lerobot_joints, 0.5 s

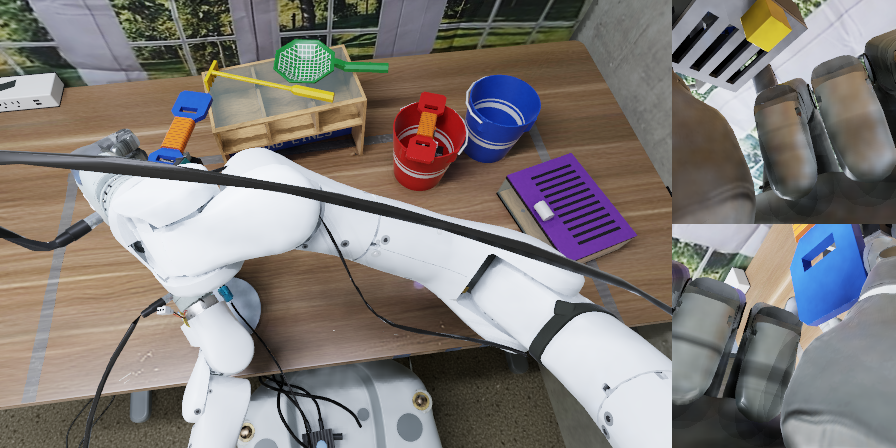R joints -4 -5 -57 -109 -82 43 68, 519 184 301, 84 -28 -47, -32 -95 0, 47, tips -62 -134 235, -58 -194 236, -23 -142 136, -2 -144 133, 17 -150 125. L joints 68 -4 8 -91 32 -15 42, 575 182 208, 89 -45 -6, 45 89 -1, 52, tips -84 133 221, -85 199 222, -45 148 126, -24 151 123, -4 157 116. Camera 158 3 772, 46 -6 -89, -15 -99 -1
{"right_j1.pos": -4.1, "right_j2.pos": -4.6, "right_j3.pos": -57.0, "right_j4.pos": -108.6, "right_j5.pos": -82.5, "right_j6.pos": 42.7, "right_j7.pos": 68.2, "right_grip.pos": 50, "right_thumb_x.pos": -61.6, "right_thumb_y.pos": -133.8, "right_thumb_z.pos": 234.7, "right_index_x.pos": -58.5, "right_index_y.pos": -193.7, "right_index_z.pos": 236.3, "right_middle_x.pos": -23.2, "right_middle_y.pos": -142.5, "right_middle_z.pos": 136.3, "right_ring_x.pos": -2.2, "right_ring_y.pos": -144.2, "right_ring_z.pos": 133.0, "right_little_x.pos": 17.5, "right_little_y.pos": -150.2, "right_little_z.pos": 125.2, "left_j1.pos": 67.7, "left_j2.pos": -4.1, "left_j3.pos": 8.1, "left_j4.pos": -90.7, "left_j5.pos": 32.3, "left_j6.pos": -14.8, "left_j7.pos": 42.1, "left_grip.pos": 55, "left_thumb_x.pos": -83.7, "left_thumb_y.pos": 132.6, "left_thumb_z.pos": 220.9, "left_index_x.pos": -85.3, "left_index_y.pos": 199.2, "left_index_z.pos": 222.1, "left_middle_x.pos": -44.9, "left_middle_y.pos": 148.0, "left_middle_z.pos": 125.8, "left_ring_x.pos": -24.1, "left_ring_y.pos": 150.6, "left_ring_z.pos": 123.1, "left_little_x.pos": -4.4, "left_little_y.pos": 156.8, "left_little_z.pos": 115.8}

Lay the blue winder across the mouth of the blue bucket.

{"right_j1.pos": -4.1, "right_j2.pos": -4.6, "right_j3.pos": -57.0, "right_j4.pos": -108.5, "right_j5.pos": -82.5, "right_j6.pos": 42.7, "right_j7.pos": 68.2, "right_grip.pos": 0, "right_thumb_x.pos": -61.7, "right_thumb_y.pos": -133.8, "right_thumb_z.pos": 234.7, "right_index_x.pos": -58.7, "right_index_y.pos": -194.4, "right_index_z.pos": 236.4, "right_middle_x.pos": -23.2, "right_middle_y.pos": -142.5, "right_middle_z.pos": 136.3, "right_ring_x.pos": -2.2, "right_ring_y.pos": -144.2, "right_ring_z.pos": 133.0, "right_little_x.pos": 17.5, "right_little_y.pos": -150.2, "right_little_z.pos": 125.2, "left_j1.pos": 67.3, "left_j2.pos": -3.9, "left_j3.pos": 8.1, "left_j4.pos": -89.5, "left_j5.pos": 32.2, "left_j6.pos": -15.5, "left_j7.pos": 42.6, "left_grip.pos": 14, "left_thumb_x.pos": -83.7, "left_thumb_y.pos": 132.6, "left_thumb_z.pos": 220.9, "left_index_x.pos": -84.9, "left_index_y.pos": 198.3, "left_index_z.pos": 222.1, "left_middle_x.pos": -44.9, "left_middle_y.pos": 148.0, "left_middle_z.pos": 125.7, "left_ring_x.pos": -24.1, "left_ring_y.pos": 150.6, "left_ring_z.pos": 123.1, "left_little_x.pos": -4.4, "left_little_y.pos": 156.8, "left_little_z.pos": 115.8}
